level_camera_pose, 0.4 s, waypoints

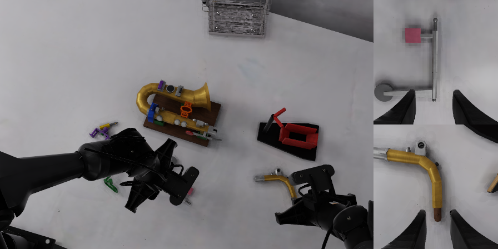R 248 857 138, -12 93 36, 97 4 24, 21. L -60 852 177, 13 99 -3, -52 4 -85, 35. Camera 899, 0 94 34, 100 0 0
R562714285488593536597504524021 L485713294513599497448504415035

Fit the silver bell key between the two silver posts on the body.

R562714284487593536597504524021 L489720292513599496448503415024
